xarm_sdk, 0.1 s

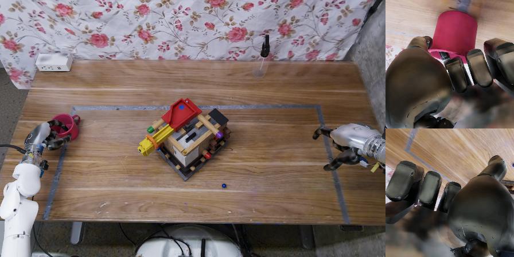R 468 -382 272, -3 26 -96, -99 -11 0, 82, tips -8 -125 242, -10 -225 241, 9 -150 145, 31 -152 139, 49 -153 126. L 631 468 66, 50 -51 -70, 73 68 3, 15, tips -30 158 223, -30 184 221, -17 159 128, 3 163 122, 21 171 111. Camera 109 -12 1041, 49 1 -87, 2 -100 0
right.set_servo_cartesian([467.7, -382.4, 272.0, -179.9, 15.3, -83.6])
right.set_gripper_position(734)
right.move_thumb(-8.1, -125.4, 241.6)
right.move_index(-9.7, -224.7, 240.8)
right.move_middle(9.0, -149.7, 144.8)
right.move_ring(30.6, -152.3, 138.6)
right.move_little(49.4, -152.6, 125.9)
left.set_servo_cartesian([631.2, 468.2, 66.0, 177.3, 45.1, 130.8])
left.set_gripper_position(137)
left.move_thumb(-30.2, 158.5, 222.9)
left.move_index(-29.8, 184.3, 221.2)
left.move_middle(-17.0, 158.7, 127.9)
left.move_ring(3.1, 162.6, 122.2)
left.move_little(20.6, 170.9, 110.8)

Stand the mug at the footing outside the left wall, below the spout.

right.set_servo_cartesian([467.7, -382.5, 271.9, -179.8, 15.3, -83.6])
right.set_gripper_position(756)
right.move_thumb(-8.1, -125.6, 241.6)
right.move_index(-9.7, -224.6, 240.8)
right.move_middle(9.1, -149.6, 145.0)
left.set_servo_cartesian([631.0, 467.6, 65.2, 177.5, 45.1, 130.8])
left.set_gripper_position(132)
